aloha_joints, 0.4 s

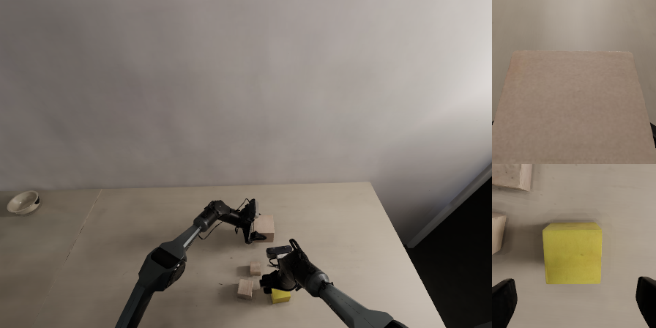R joints 33 84 -47 -2 53 23, 221 -180 117, 8 2 -100, 13 -99 -1, 95. L joints -32 151 -127 -59 56 89, 445 -123 91, 1 -80 -61, -100 -1 -1, 80. Camera -42 -63 950, 70 0 -71, -1 -100 -1
[-0.561, 2.629, -2.221, -1.025, 0.985, 1.559, 0.80, 0.569, 1.461, -0.825, -0.030, 0.932, 0.409, 0.96]

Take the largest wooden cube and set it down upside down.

[-0.557, 2.656, -2.180, -1.069, 0.950, 1.631, 0.40, 0.569, 1.571, -0.752, -0.036, 0.751, 0.418, 0.94]
